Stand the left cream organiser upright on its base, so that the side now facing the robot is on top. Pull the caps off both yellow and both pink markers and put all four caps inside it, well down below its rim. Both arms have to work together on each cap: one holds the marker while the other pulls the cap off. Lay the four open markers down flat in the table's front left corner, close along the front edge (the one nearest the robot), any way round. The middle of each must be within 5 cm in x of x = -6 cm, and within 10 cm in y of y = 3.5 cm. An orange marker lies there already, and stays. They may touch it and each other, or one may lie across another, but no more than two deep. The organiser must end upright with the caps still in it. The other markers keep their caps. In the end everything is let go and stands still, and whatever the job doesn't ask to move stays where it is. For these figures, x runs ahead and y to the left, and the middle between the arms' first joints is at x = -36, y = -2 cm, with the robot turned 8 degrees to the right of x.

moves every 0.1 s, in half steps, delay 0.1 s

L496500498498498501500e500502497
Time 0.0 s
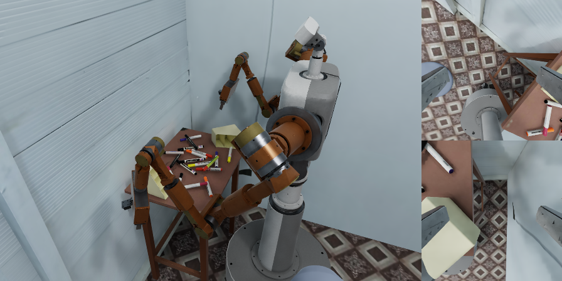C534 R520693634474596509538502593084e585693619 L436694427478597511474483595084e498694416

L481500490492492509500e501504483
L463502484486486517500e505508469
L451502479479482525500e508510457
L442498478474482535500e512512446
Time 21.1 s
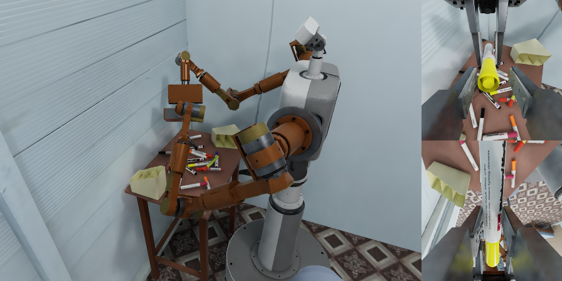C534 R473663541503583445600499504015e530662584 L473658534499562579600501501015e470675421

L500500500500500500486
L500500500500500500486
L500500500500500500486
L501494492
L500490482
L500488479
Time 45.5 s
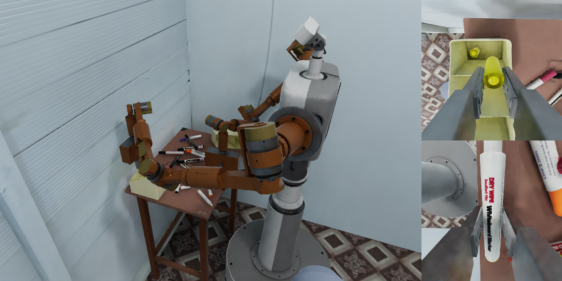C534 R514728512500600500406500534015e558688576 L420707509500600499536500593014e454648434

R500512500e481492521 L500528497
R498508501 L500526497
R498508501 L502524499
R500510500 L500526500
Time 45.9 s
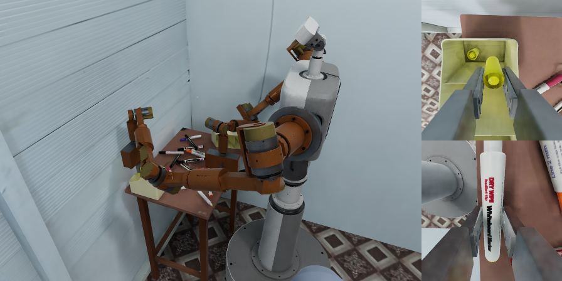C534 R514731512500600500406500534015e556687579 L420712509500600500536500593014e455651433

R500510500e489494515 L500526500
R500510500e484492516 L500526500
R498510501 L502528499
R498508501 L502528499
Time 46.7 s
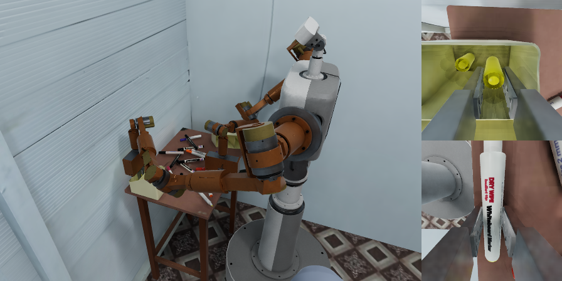C534 R515734512501600500406500534015e555687581 L420724509500600500535500594014e458654434

R498504501 L501518502
R500502500500500500514 L501510502502500499514
R500502500500500500508 L500502500502500499509
hold
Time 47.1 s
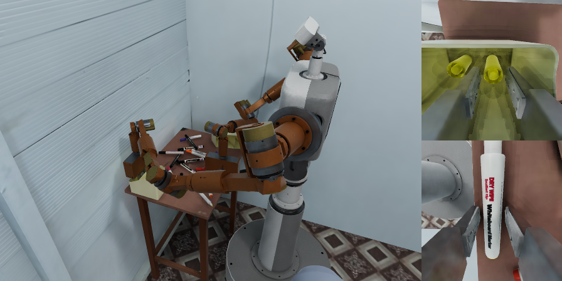C534 R514735512500600500406500534025e553686583 L420726510500600500536500593025e458655434

hold
hold
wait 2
R500484500 L500484500507500496500
R500466500 L501468502516500494500
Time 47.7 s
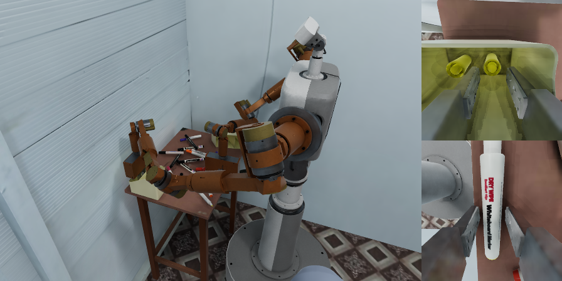C534 R514734512500600500406500534023e552685583 L420725510502600503536497593024e457656431

R500450500500500500509 L500452500526500491500
R500440500500500500509e469476500 L500442500532500489500
R499448498e470476502 L497450497525500489500
R497458500 L499460498519500492500
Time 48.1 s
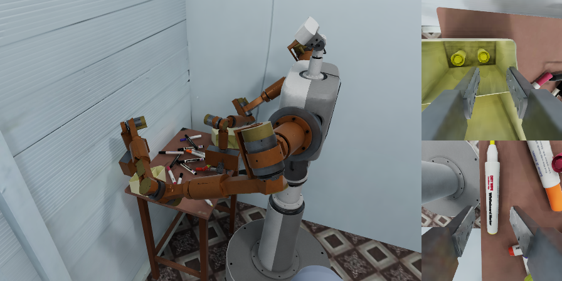C534 R514722512500600500406500534032e548682583 L420714510509597522535476591024e454657422

R499478498 L499478498510500497500
R500496500 L500498497
L500502500
hold
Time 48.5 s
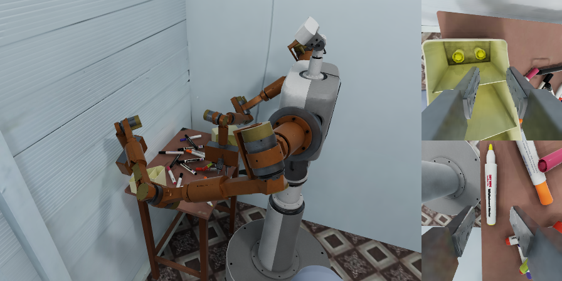C534 R514720513500600500406500534032e546681582 L420711510511596527534471589024e453658418

hold
R495500497500504500500e497498497
R481502493500514500500e489492493
R461502488500530500500e483484489
R444502487500544500500e475476482
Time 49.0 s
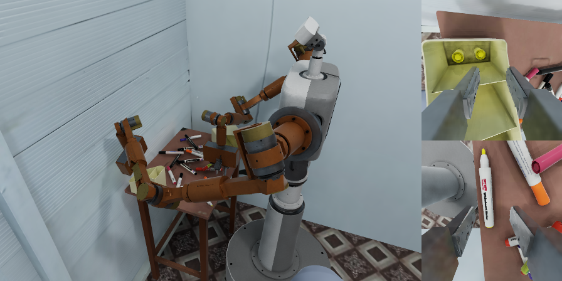C534 R510721512501600501411500546032e544678581 L420711510511596527534471589024e454658418

R433504483500552500500e469470479
R428504483499558498500e467466476
R423502484500560500500e467464473
R423502486500562500500e468462472
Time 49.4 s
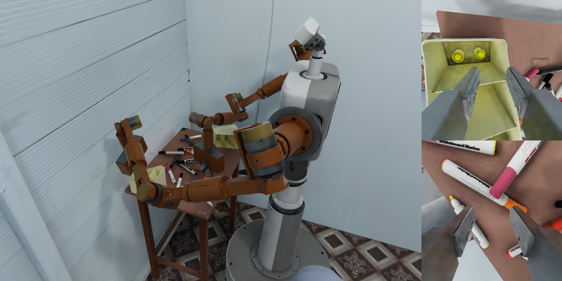C534 R494722508501600500440501580032e538672576 L420711510511596527534471589024e454658418

R430500488500560500500e471462475
R438500492501554502500e474464475
R448500494501546502500e479470478
R462500495500534500500e484478484
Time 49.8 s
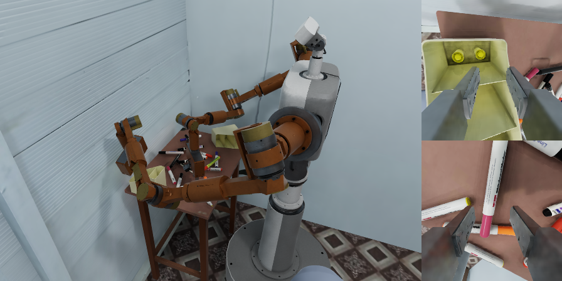C534 R481722507501600500478500598032e532665571 L420711510511596527534471589024e454658418

R479500497500518500500e492486491
R492500499500506500500e497496497
hold
hold
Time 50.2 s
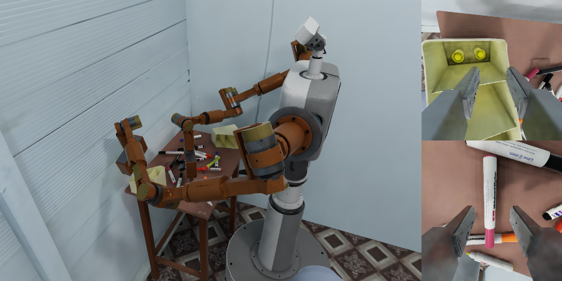C534 R478722506501600500486500599032e531663570 L420711510511596527534471589024e454658418

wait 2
R493508498500500503495
R486518496499502508495
R490514498
R493516498500500503500
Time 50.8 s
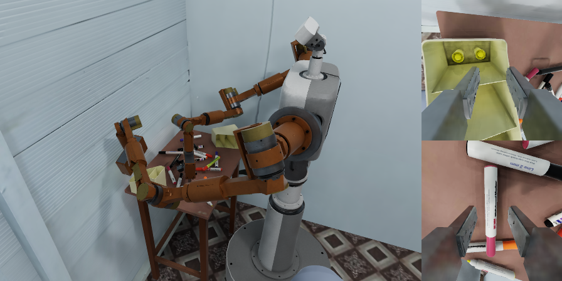C534 R476724506497600500487500599028e532664569 L420711510511596527534471589024e454658418

R489522496500500506500
R493516498e514514491
R499518498e514514488
R499524498
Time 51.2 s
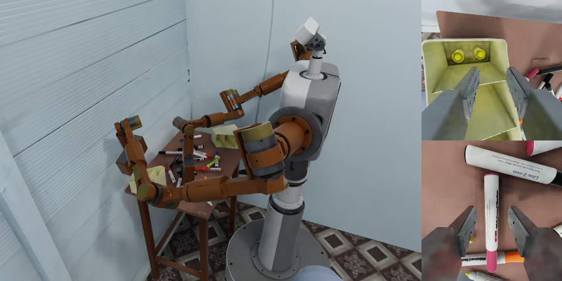C534 R474728505494600499488500599028e533665569 L420711510511596527534471589024e454658418

R500524500
R500522500
R500518500
R500514500
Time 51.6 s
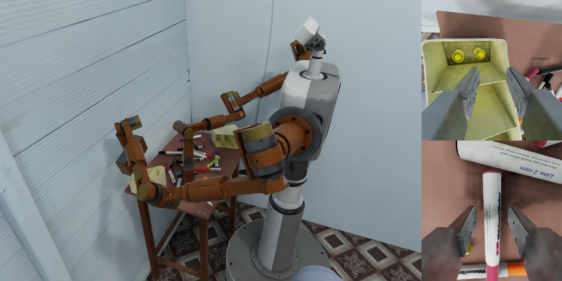C534 R474733505494600499488500599028e534667568 L420711510511596527534471589024e454658418

R500508500500500500472
R500502500500500500472
R500500500500500500486
R500500500500500500486
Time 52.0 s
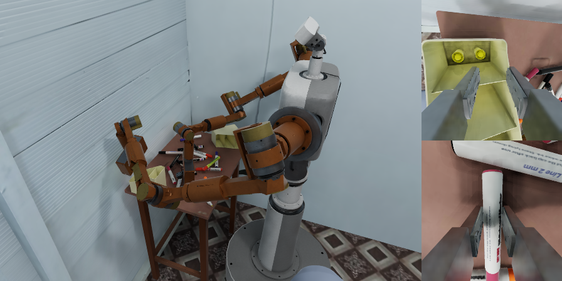C534 R474733505494600499488500599015e535667567 L420711510511596527534471589024e454658418

R500502500500500500486
R500488500
R500472500
R500460500
R500452500e496494495
R498456501e498494494
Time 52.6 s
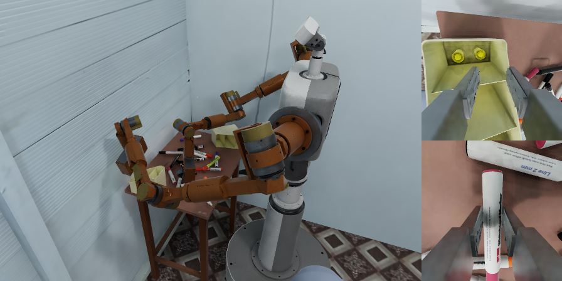C534 R474726504494600499488500599015e534666567 L420711510511596527534471589024e454658418

R500464500
R499480498
R499494498
hold
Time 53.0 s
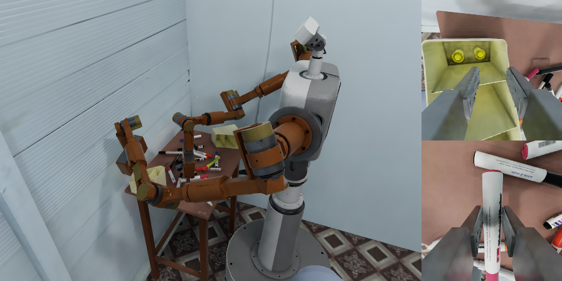C534 R474721504494600499487500599015e533665567 L420711510511596527534471589024e454658418

hold
R495494507497510500490 L507492499505506503500
R492488512494518500490 L513484500509512508500
R489484517489524499490 L520480499512520514500
R487480522487530500490 L524476498514524517500
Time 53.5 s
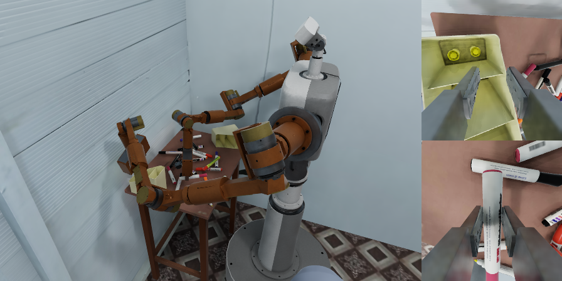C534 R472719506494600495499505600015e533665569 L423708510508594532545468584024e454660414

R487480524489532499490 L527474498516526516500
R485478526487530498490 L524474498516526516500
R485478526486530499490 L524476498514524517500
R485480523487532500490 L524476498515524518500
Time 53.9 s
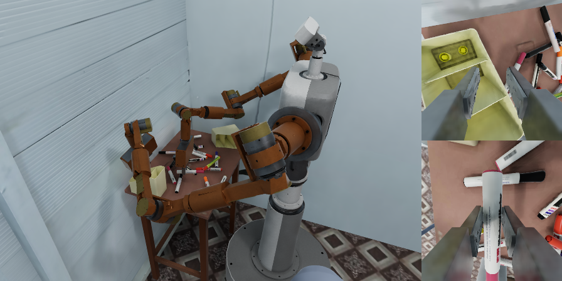C534 R469714511493599487523515596015e534667574 L429702510503591542564466569024e455664405

R485480523489532499490 L524474498517526517500
R485478523487530498490 L526474497516526516500
R487478524487532498490 L526474497514524517506
R485478526487532500490 L524474498514524517506
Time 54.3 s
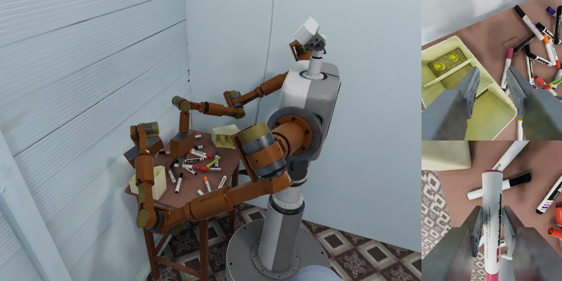C534 R466709516490597480546523586015e536670578 L434696510501585553581468550028e457667397

R484480524487530500490 L526474499516524516500
R485480523487532498490 L527474498516524516500
R485478523487532498490 L526474497514526517500
R485478523487530500490 L524474498514526517500
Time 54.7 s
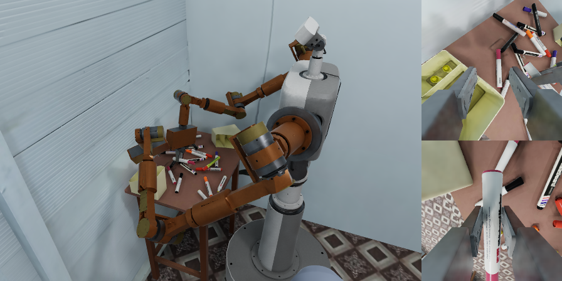C534 R463704521485595473565530570015e538672581 L440690510502578562592475529029e458668391

R485478523487530500490 L526474499516524516500
R487480524487532498490e504504523 L526474499516524516500
R485478523487532498490e504504523 L526474497516526516500
R484478524487530500490 L526472497516526516500
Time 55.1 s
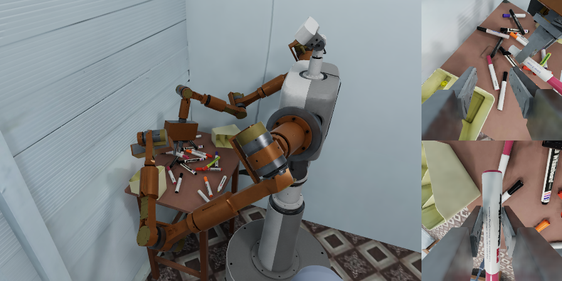C534 R460699527479593469580534548015e539673584 L446684510506570571599484507029e459669385

R484478524487530500490 L524474498514524517500
R485478523489532499490 L526474499514524517500
R488482520490526498490 L523478499513520512500
R490486516492520499490e503502516 L517482499511516509500
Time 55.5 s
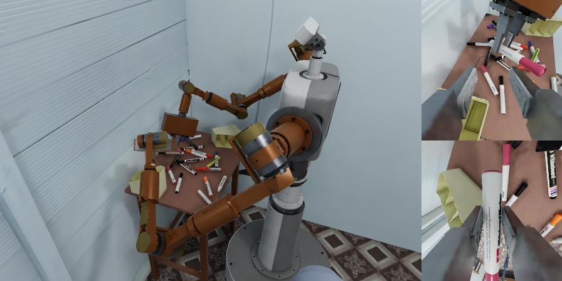C534 R457695531473590466589537526015e541675585 L451679510511563577599497488029e460669381

R495494510487538490490e504504505 L507492499505508506500
R500500503480556480490
R500500500481558477490
R502500499481558477490
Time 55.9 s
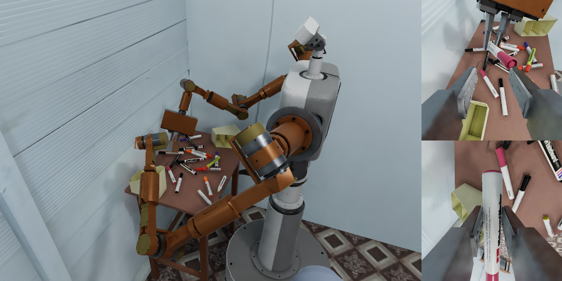C534 R455694533470589466595527487015e542676584 L452678510513562578599500484029e460669379

R502500499490532488490
R500502497497506497490e499500508
Re496498514
hold
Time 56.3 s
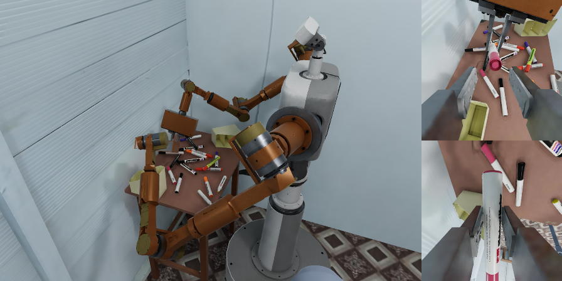C534 R456694532471589466594520472015e543676581 L452678510513562578599500484029e460669379

hold
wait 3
L504508507
L504516515
L503514510
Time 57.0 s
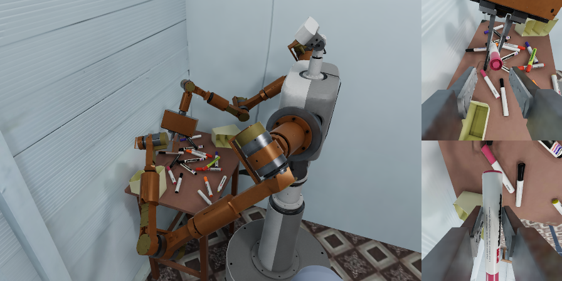C534 R456694532471589466594520472015e543676582 L453679511512561578599500484029e461670380

L503512513
L504516517
L505514519
L505512519
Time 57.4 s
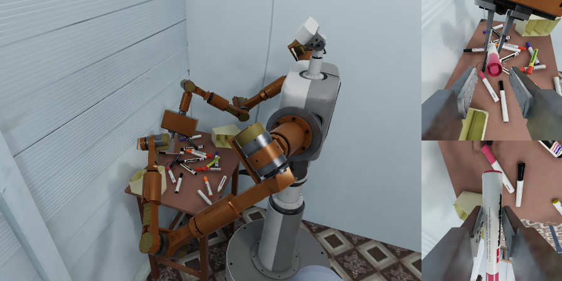C534 R456694532471589466594520472015e543676582 L453682514512562578599500485029e462671382

L503510519
L503510519
L502506512500500500471
L501502502500500500471
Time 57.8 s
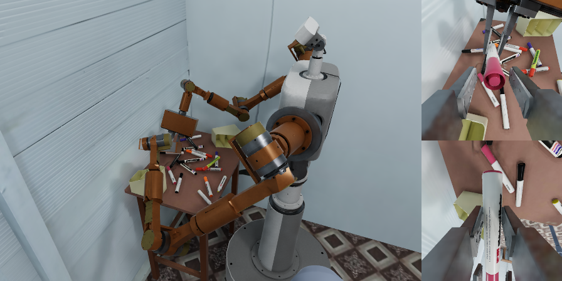C534 R456694532471589466594520472015e543676582 L454684517512562578599500485014e462672385

L500500500500500500487
L500500500500500500487
L500500500500500500487
L499494493
L499488483
L496488480
L496486480
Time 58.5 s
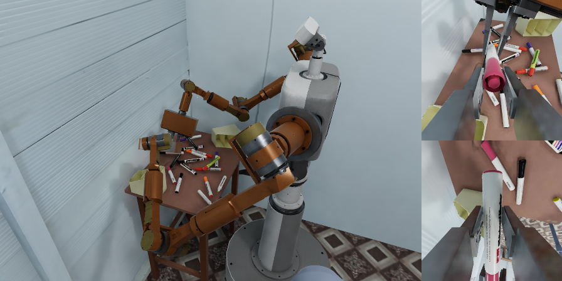C534 R456693530470588464594520472015e542676582 L454682515512561578599499485014e462672383

R501500504 L495486475
L495486475
L495484470
L494480465
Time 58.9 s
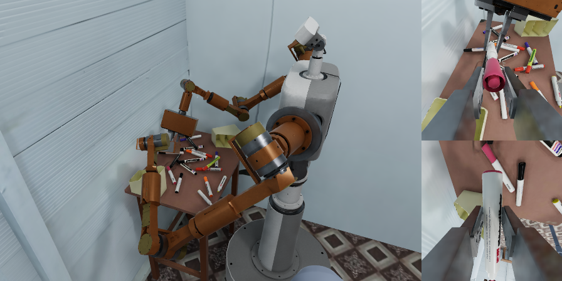C534 R456694532471589465594520472015e542676582 L453679510512562578599499485014e461670379

L496488480
L498498494
hold
hold
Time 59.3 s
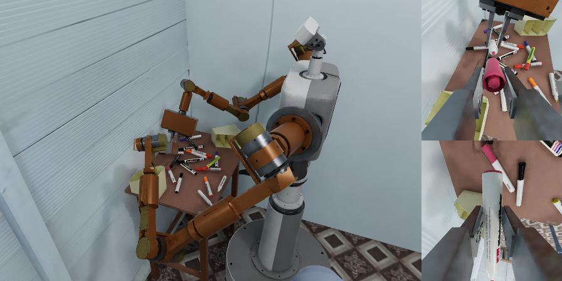C534 R456694532471589466594520472015e542676582 L452677507512562578599500485014e461669377

hold
L496502501499498498490e501502504
L483510504493492495490e500502516
L468520506487484490490e497504531
L454528507481478487490e496506545
L445534510476470484490e495504559
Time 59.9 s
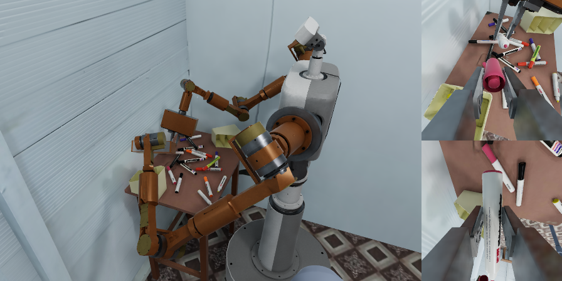C534 R456694532471589465594520472015e542676582 L446682507508568573600492496014e460670383

L441536508473464481490e497504571
L441538505469458479490e499502579
L445540500465452477490e498498585
L452538496465450477490e501496588
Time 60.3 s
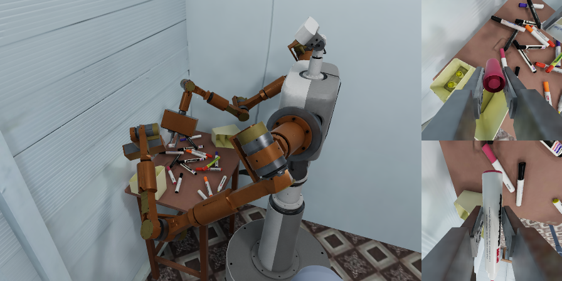C534 R456694532471589465594520472015e542676582 L432691507499584555593480532014e460670399

L463534490465448477490e507494589
L476530487464448478490e509490589
L487524485463448481490e510486586
L497516481464452486490e512484579
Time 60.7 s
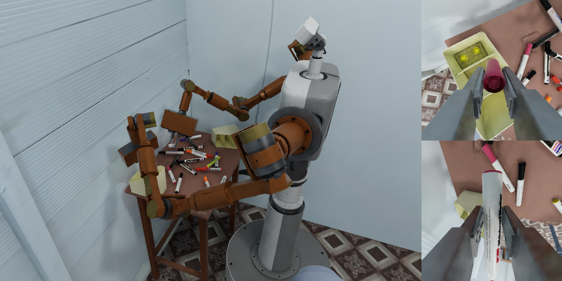C534 R456694532471589465594520472015e542676582 L426698504497596528567481572014e462668417

L506508482467456489490e514484572
L511504483471462490490e513484562
L514500486475470492490e511486551
L512498490482478494490e510490536
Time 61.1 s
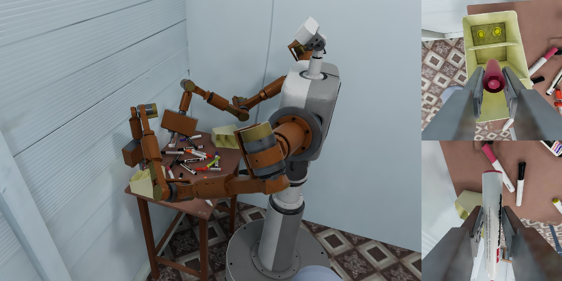C534 R456694532471589465594520472015e542676582 L428700499500600504541496591014e464666430

L506496495490488498490e507494520
L502498499497494500490e502498506
hold
hold
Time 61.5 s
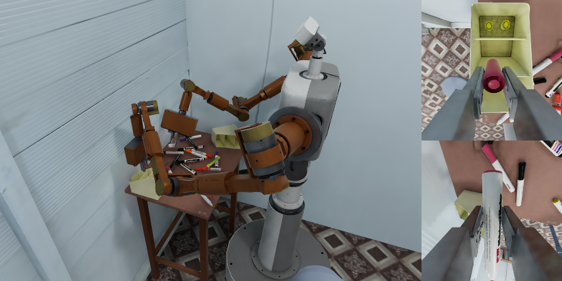C534 R456694532471589465594520472015e542676582 L428699499500600500536500593014e465665433

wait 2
R512512490503496497490e503502497
R548542467514492488490e507508489
R593574445526488481490e514514480
R627594437535482476490e519518473
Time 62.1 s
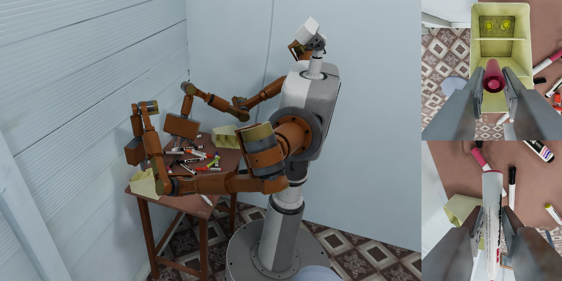C534 R466702526479594474596515478015e544677580 L428699499500600500536500593014e465665433

R646602447542482472490e521518469
R648594464545484475490e521518469
R632576480543486482490e521516475
R601556493535488489490e517512480
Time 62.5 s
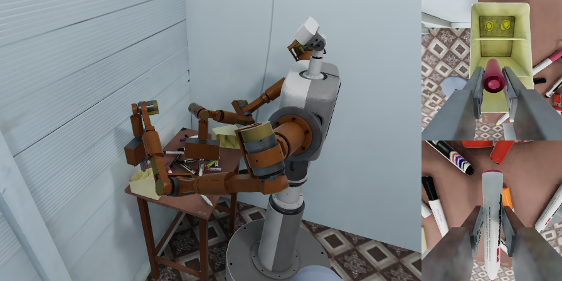C534 R497722518498600505600502493015e548681575 L428699499500600500536500593014e465665433

R560530499522492495490e511508488
R523510499509498498490e505502496
R504502499
hold
